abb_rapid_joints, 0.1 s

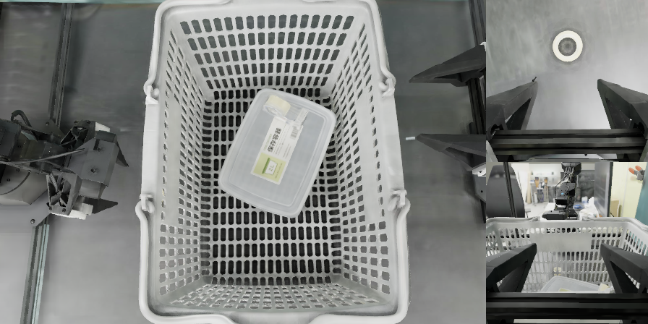R joints -1 -56 69 0 -21 1, -1 -185 322, 0 99 14, 100 1 -1, 63. L joints -10 -38 67 1 37 0, -34 267 83, -6 -40 -92, -98 17 -1, 63. Camera -192 5 790, 26 5 -96, 1 -100 -5
T_ROB_R: MoveAbsJ [-0.7,-55.6,68.8,-0.3,-21.4,0.9], vmax, fine, tool0;
T_ROB_R: g_MoveTo 63.2;
T_ROB_L: MoveAbsJ [-9.6,-37.5,67.3,1.0,36.7,-0.3], vmax, fine, tool0;
T_ROB_L: g_MoveTo 63.3;

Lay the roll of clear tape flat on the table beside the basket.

T_ROB_L: MoveAbsJ [-9.4,-37.4,66.6,0.6,36.9,0.5], vmax, fine, tool0;
T_ROB_L: g_MoveTo 63.8;
